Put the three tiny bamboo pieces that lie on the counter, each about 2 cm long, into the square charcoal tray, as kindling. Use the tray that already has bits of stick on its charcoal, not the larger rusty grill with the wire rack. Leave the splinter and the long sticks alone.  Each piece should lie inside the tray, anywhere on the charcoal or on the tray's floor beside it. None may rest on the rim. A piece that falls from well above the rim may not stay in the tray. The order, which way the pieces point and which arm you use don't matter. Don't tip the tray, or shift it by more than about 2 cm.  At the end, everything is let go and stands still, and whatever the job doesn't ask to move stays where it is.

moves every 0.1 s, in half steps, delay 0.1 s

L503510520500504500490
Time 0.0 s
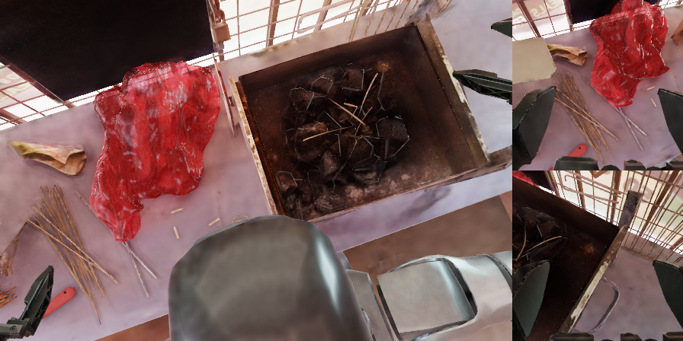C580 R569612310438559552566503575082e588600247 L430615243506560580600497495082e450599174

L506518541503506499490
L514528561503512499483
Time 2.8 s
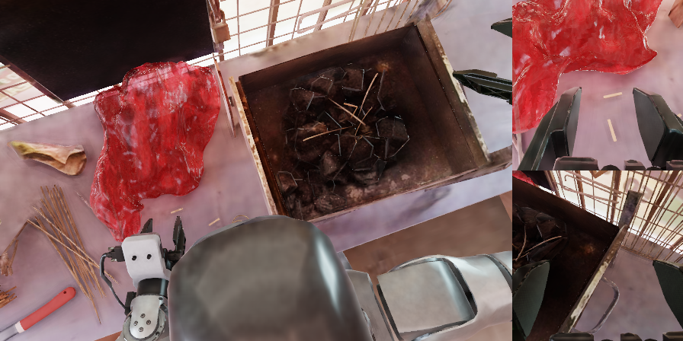C580 R569612310438559552566503575082e588600247 L463661259494550587599494510041e444619183

L521514491497488503500
L515508493497494503500
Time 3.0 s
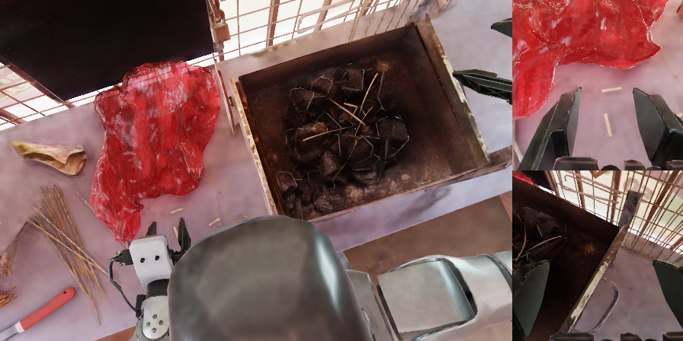C580 R569612310438559552566503575082e588600247 L464663258489550586599495516041e446622182

L515506493497494503500
L515506493497490503500
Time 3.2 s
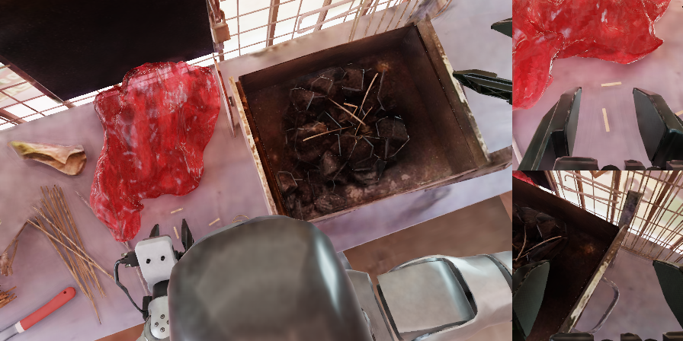C580 R569612310438559552566503575082e588600247 L465664257485552584598497519041e448625182

L517504494499488502500
L517504495499490502500e512520507
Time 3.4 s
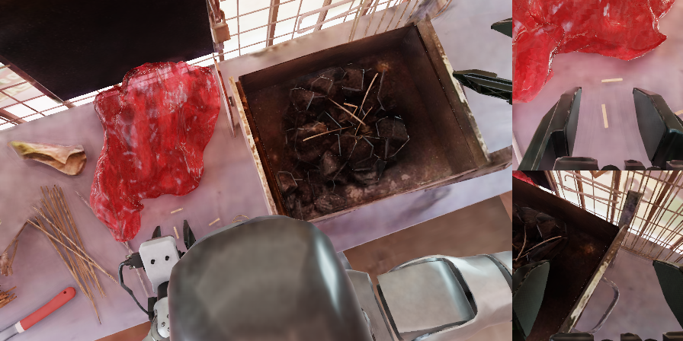C580 R569612310438559552566503575082e588600247 L465665257481552583597498523041e450626182

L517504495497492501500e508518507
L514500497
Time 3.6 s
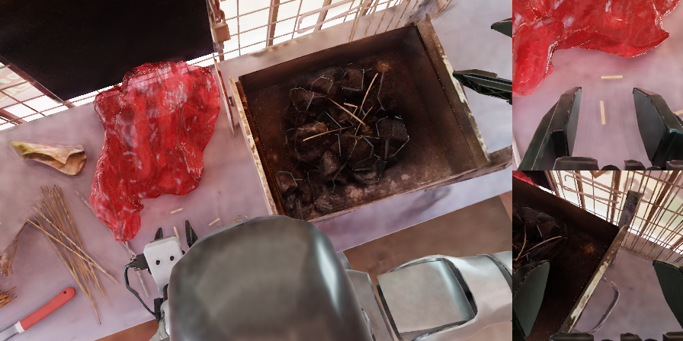C580 R569612310438559552566503575082e588600247 L466666257478552582596500526041e451628182

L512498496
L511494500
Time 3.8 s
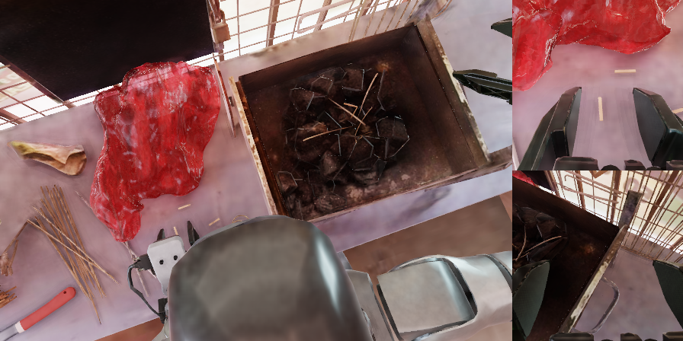C580 R569612310438559552566503575082e588600247 L466666256476553581596500528041e451629183

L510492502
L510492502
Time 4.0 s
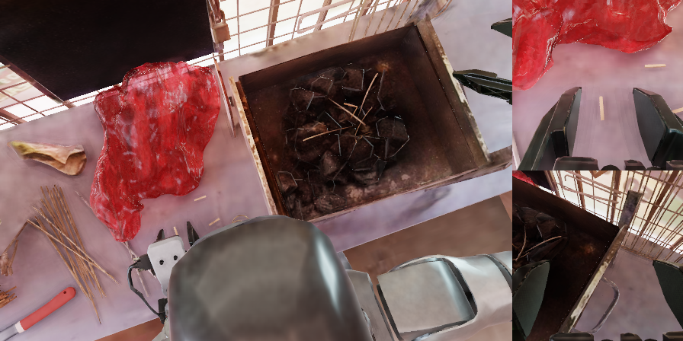C580 R569612310438559552566503575082e588600247 L466666256476553581596501528041e451629183

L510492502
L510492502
